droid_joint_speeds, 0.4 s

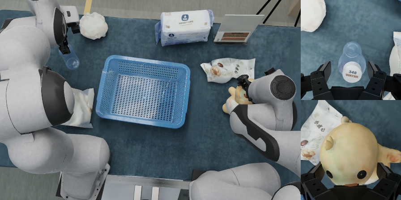R joints 25 -27 -48 -170 -39 160 15, 361 -301 152, 25 4 -97, -68 -70 -21, 85. L joints 9 -5 13 -146 2 141 39, 418 415 176, 0 0 -100, -90 -44 0, 60. Camera -67 -15 1288, 28 5 -96, 20 -98 0

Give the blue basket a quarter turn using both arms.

[-0.09, -0.34, 0.10, -0.01, -0.02, -0.34, 0.00, 0.00, -0.01, -0.20, -0.04, 0.08, 0.09, -0.28, -0.09, 0.29]
